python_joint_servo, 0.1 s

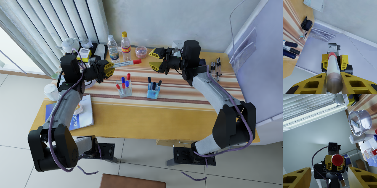R joints 16 92 69 3 -54 91, 383 -12 290, 31 93 -19, -33 -8 -94, 43. L joints 10 71 47 6 65 -95, 341 169 274, 56 -82 -14, 39 11 92, 16. Camera -91 18 826, 47 1 -88, 5 -100 1
right.servo_j([0.276, 1.600, 1.208, 0.060, -0.949, 1.593])
right.gripper.move(0.043)
left.servo_j([0.176, 1.243, 0.814, 0.101, 1.126, -1.663])
left.gripper.move(0.016)

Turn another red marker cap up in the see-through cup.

right.gripper.move(0.044)
left.servo_j([0.173, 1.214, 0.814, 0.117, 1.132, -1.656])
left.gripper.move(0.011)
